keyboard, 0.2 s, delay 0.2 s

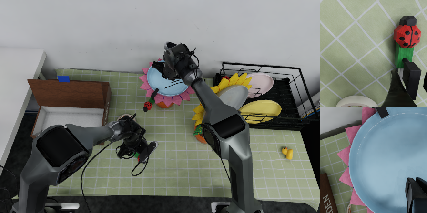R 85 664 495, -2 94 35, 95 13 -29, 0. L -46 839 248, 0 100 0, -64 0 -77, 33. Camera 893, 7 88 47, 100 -8 0

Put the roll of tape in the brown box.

L> a3 r14 w13 q11 l2 z3
